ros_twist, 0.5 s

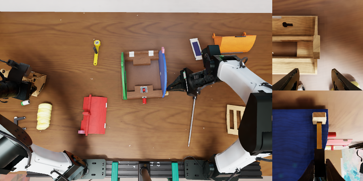R 311 -106 92, -5 76 -65, -100 -6 1, 11. L 311 471 80, 38 -11 -92, -26 -96 0, 38. Camera 63 34 786, 32 0 -95, 1 -100 0

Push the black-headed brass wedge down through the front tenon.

right_twist: {linear: {x: 0.001, y: 0.000, z: -0.013}, angular: {x: 0.00, y: 0.00, z: 0.00}}
right_gripper: {position: 0.000}
left_twist: {linear: {x: 0.000, y: 0.000, z: 0.000}, angular: {x: 0.00, y: 0.00, z: 0.00}}
left_gripper: {position: 0.038}
